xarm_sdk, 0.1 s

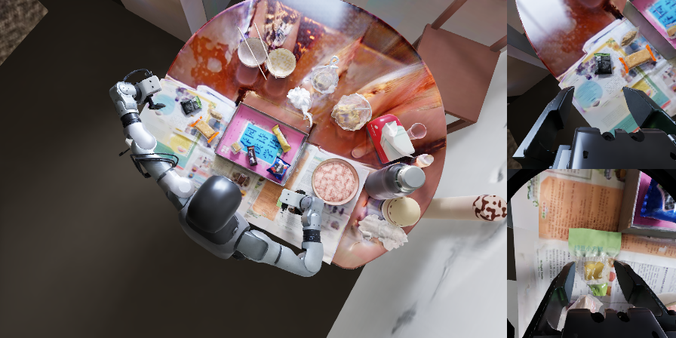R 199 -187 34, -9 32 -94, 97 22 -2, 55. L 239 432 154, 46 -29 -84, -57 -82 -3, 72. Camera 87 -80 1320, 10 7 -99, 56 -83 0
right.set_servo_cartesian([199.3, -187.0, 34.4, -179.0, -19.5, 102.5])
right.set_gripper_position(571)
left.set_servo_cartesian([239.3, 431.7, 154.4, -178.1, -32.7, -35.7])
left.set_gripper_position(744)

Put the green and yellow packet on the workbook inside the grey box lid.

right.set_servo_cartesian([200.5, -185.0, 71.2, -179.0, -20.0, 102.4])
right.set_gripper_position(529)
left.set_servo_cartesian([239.5, 431.7, 154.4, -178.1, -32.7, -35.7])
left.set_gripper_position(748)
